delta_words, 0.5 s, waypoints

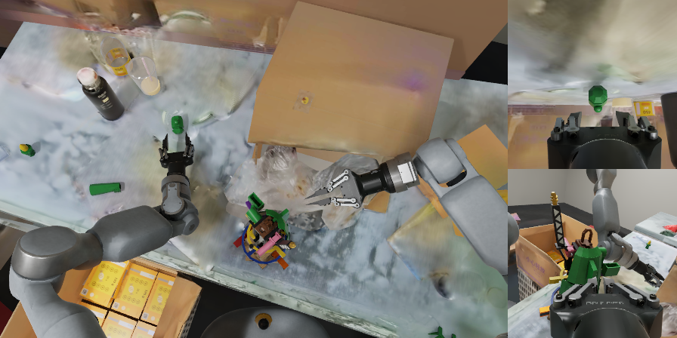R 129 901 249, -90 40 -18, -28 -22 93, 11. L -234 1102 511, -12 34 93, -99 0 -13, 56. Camera 1158, 0 94 34, 100 0 0

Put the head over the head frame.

R right 0 tipaway 0 open 1 L left 7 down 33 away 44 tipaway 1 open 1
